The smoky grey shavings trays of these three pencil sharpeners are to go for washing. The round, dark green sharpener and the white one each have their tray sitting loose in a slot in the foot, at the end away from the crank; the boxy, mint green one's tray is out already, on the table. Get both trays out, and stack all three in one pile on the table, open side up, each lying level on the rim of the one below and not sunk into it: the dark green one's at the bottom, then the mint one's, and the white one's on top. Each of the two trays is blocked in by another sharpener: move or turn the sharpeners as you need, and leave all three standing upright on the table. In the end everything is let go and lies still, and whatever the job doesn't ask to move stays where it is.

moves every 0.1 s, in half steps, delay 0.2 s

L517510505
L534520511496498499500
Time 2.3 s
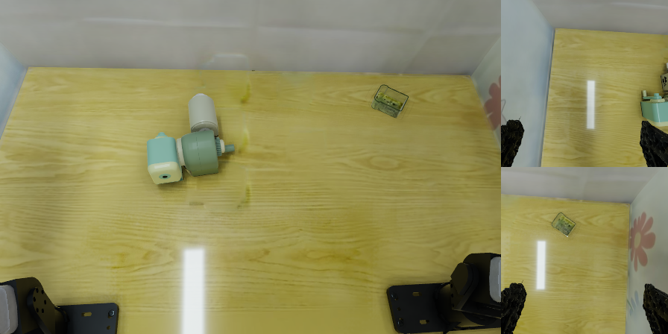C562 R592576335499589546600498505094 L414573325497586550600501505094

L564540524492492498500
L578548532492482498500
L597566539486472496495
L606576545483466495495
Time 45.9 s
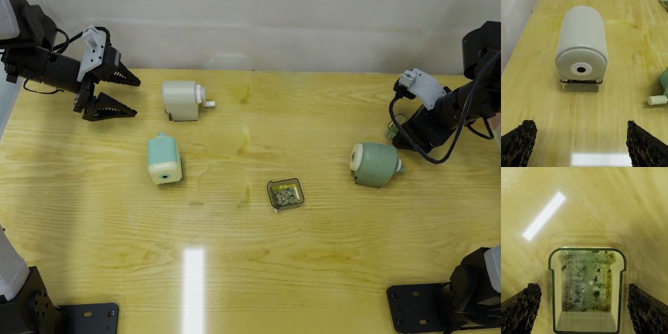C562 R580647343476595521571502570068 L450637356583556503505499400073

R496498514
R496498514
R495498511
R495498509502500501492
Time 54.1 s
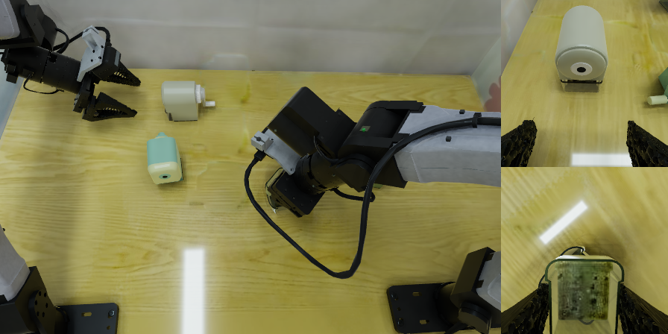C562 R518641311474595520561500579073 L450637356583556503505499400073

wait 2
R501480502
R500462506
R475442532506486510500
R454432556511472520500
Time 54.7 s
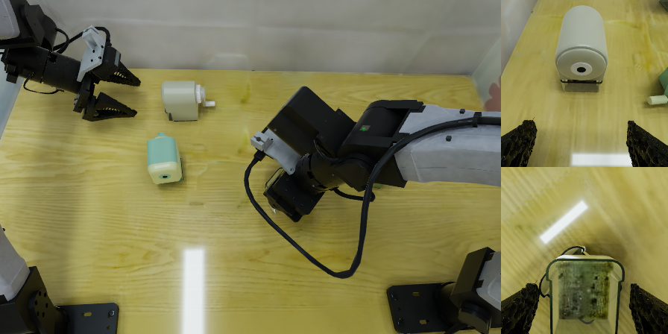C562 R518640311475595520561499579073 L450637356583556503505499400073

R434430584520446541505
R419438598527424555505
R415448593527408569506
R410442581527400582500
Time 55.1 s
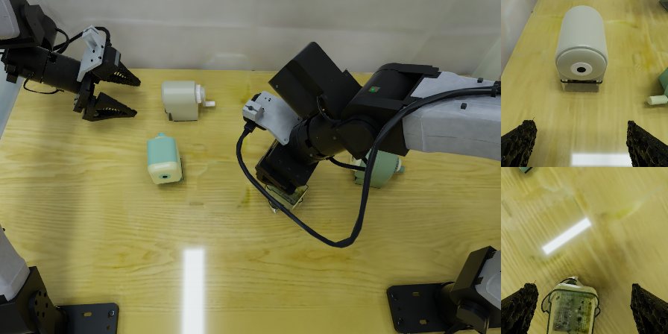C562 R510630323457588520546503589077 L450637356583556503505499400073

R417450598520416578505
R429458617514434570500
R427468638516458556500
R427476638517474544500
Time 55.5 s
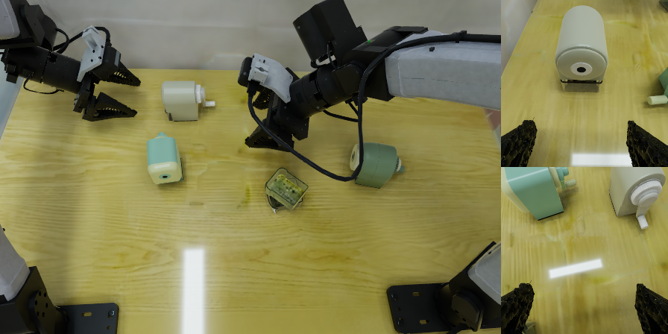C562 R500627345426567502508507599083 L450637356583556503505499400073

R432486583512480530500
R437498533507484519500
R461502498503488511500
R474500491502490509500
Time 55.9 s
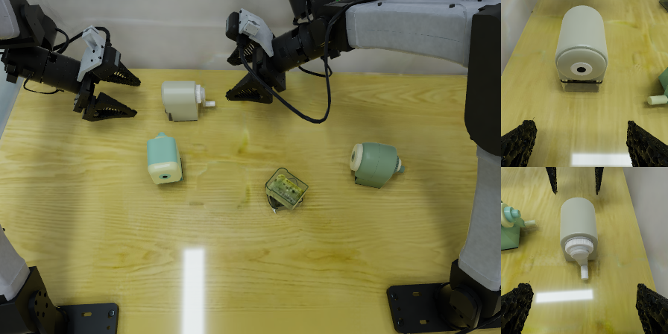C562 R492627360418557500501502600083 L450637356583556503505499400073

R485496496502494509500
R491496504502496509500
R491496504502496507500
R493498502500496506500
